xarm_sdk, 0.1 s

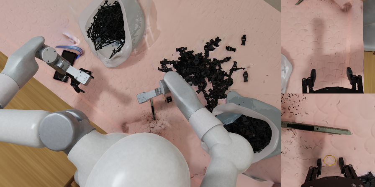R 349 102 13, 0 0 -100, 49 87 0, 39. L 133 402 130, 9 -49 -86, -98 -20 1, 70. Camera 110 56 1194, 14 12 -98, 66 -75 0
right.set_servo_cartesian([348.9, 102.1, 13.0, -179.8, -0.1, 150.7])
right.set_gripper_position(467)
left.set_servo_cartesian([132.8, 401.8, 130.1, 179.6, -30.2, -78.4])
left.set_gripper_position(840)

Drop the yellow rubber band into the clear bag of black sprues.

right.set_servo_cartesian([348.4, 101.4, 21.1, -179.8, -0.1, 151.0])
right.set_gripper_position(479)
left.set_servo_cartesian([141.8, 389.8, 126.2, 179.8, -28.7, -76.6])
left.set_gripper_position(484)
